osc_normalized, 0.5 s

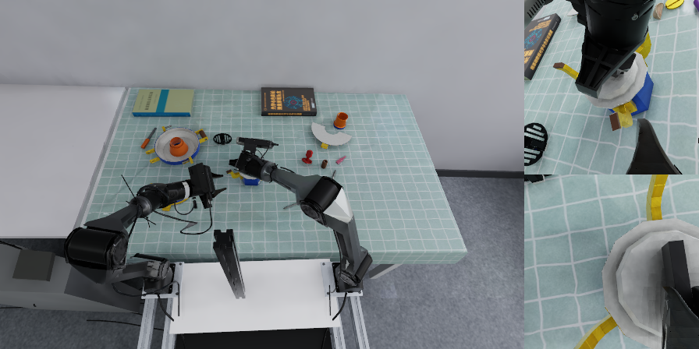R 373 15 104, 49 -5 -87, -14 -99 -2, 12. L 272 116 151, 48 -70 -52, -85 -23 -47, 37. Camera -194 -8 968, 52 -2 -85, -1 -100 2

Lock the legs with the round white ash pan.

[0.001, 0.024, 0.002, 0.023, -0.004, -0.018, 0.76, 0.000, 0.000, 0.000, 0.000, 0.000, 0.000, 0.24]
